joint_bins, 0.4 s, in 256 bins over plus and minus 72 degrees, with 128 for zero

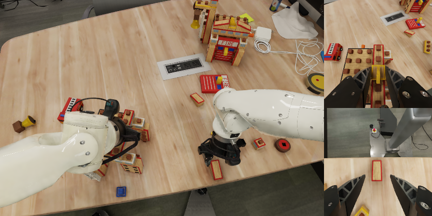R joints 20 -37 -53 -100 -14 -47 48, 320 -277 65, -26 1 -97, 6 100 0, 59. L joints 3 -54 5 -111 -135 30 63, 451 10 184, 46 -21 -86, -41 -91 0, 31. Camera 171 -46 744, 50 -12 -86, -24 -97 0

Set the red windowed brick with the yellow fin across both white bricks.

128 128 128 128 128 128 128 167 129 128 128 128 129 128 128 1
